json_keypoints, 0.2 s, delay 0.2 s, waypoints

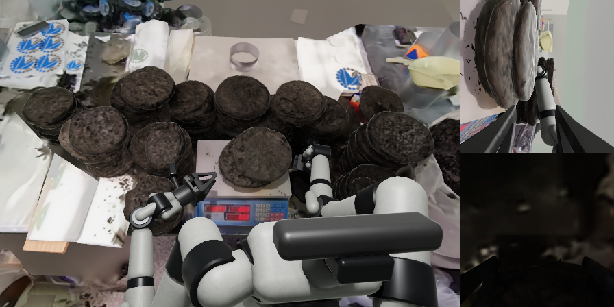R 458 -259 15, 25 -7 -97, -27 -96 0, 76. L 304 150 287, 56 -82 -14, 8 -11 99, 36. Camera -62 157 1079, 50 -7 -87, -6 -100 5
{"right": {"points": [428.6, -249.9, 131.4, 471.2, -212.6, 15.2, 444.8, -305.2, 15.6]}, "left": {"points": [236.4, 247.6, 303.3, 306.2, 146.7, 315.0, 301.7, 152.8, 259.2]}}

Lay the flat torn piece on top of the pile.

{"right": {"points": [401.5, -232.6, 134.0, 431.5, -189.7, 15.7, 407.2, -283.1, 15.0]}, "left": {"points": [236.2, 247.4, 301.7, 306.1, 146.6, 312.6, 301.9, 153.1, 257.3]}}
